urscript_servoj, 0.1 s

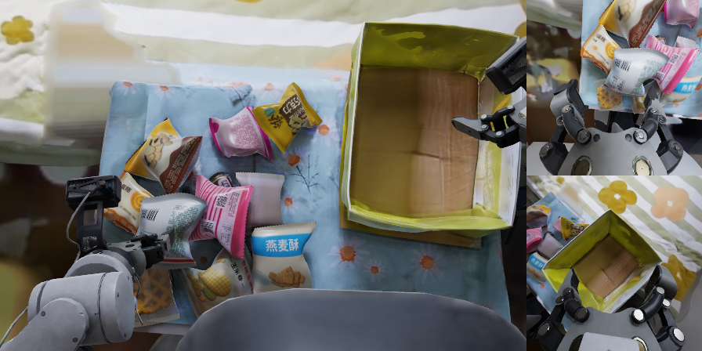R joints -73 -48 90 -108 -34 -30 67, 468 -251 243, 53 52 -67, 71 -71 1, 121. L joints 113 -57 -75 -141 72 44 -75, 239 229 129, 38 1 -93, 19 -98 7, 105. Camera 198 33 1054, 16 1 -99, 7 -100 0
servoj([-1.2732, -0.8363, 1.5659, -1.8807, -0.5874, -0.5156, 1.1628]) # right
rq_move(0) # right
servoj([1.9694, -1.0005, -1.3115, -2.4556, 1.2638, 0.7757, -1.3025]) # left
rq_move(34) # left

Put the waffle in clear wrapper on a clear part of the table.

servoj([-1.2741, -0.8328, 1.5643, -1.8788, -0.5871, -0.5141, 1.1593]) # right
servoj([2.0691, -1.0147, -1.2957, -2.4694, 1.2920, 0.8019, -1.2719]) # left
rq_move(36) # left
